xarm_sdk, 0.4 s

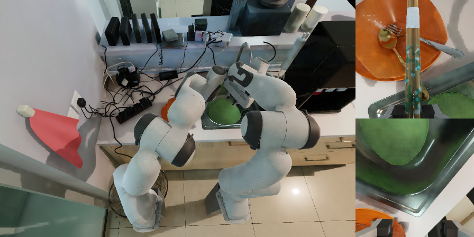R 476 -300 176, -16 39 -91, -91 -42 -2, 45. L 503 -141 157, 8 15 -98, 91 -41 1, 13. Camera -143 48 1095, 50 -2 -87, -9 -100 -2
right.set_servo_cartesian([475.9, -299.6, 176.0, -178.7, 24.8, -64.9])
right.set_gripper_position(495)
left.set_servo_cartesian([503.4, -141.4, 156.9, 179.3, -9.9, 66.0])
left.set_gripper_position(146)

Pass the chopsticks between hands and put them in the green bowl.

right.set_gripper_position(492)
left.set_servo_cartesian([478.4, -111.2, 164.6, 179.4, -9.8, 33.0])
left.set_gripper_position(0)
